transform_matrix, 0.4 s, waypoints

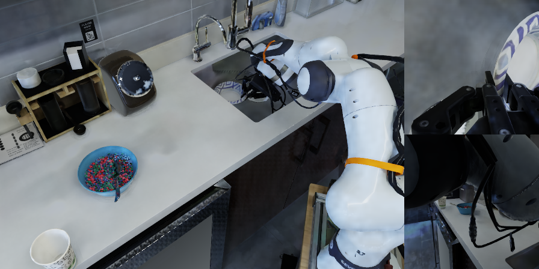R 424 -677 53, 52 -1 -85, 85 -2 52, 15. Camera 257 466 1022, 21 -65 -73, -95 -31 0
matrix: 0.017 0.853 0.521 0.424 1.000 -0.016 -0.007 -0.677 0.002 0.521 -0.853 0.053; gripper: 0.015

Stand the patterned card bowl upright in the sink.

matrix: 0.089 0.851 0.518 0.421 0.996 -0.074 -0.048 -0.680 -0.003 0.520 -0.854 0.032; gripper: 0.014
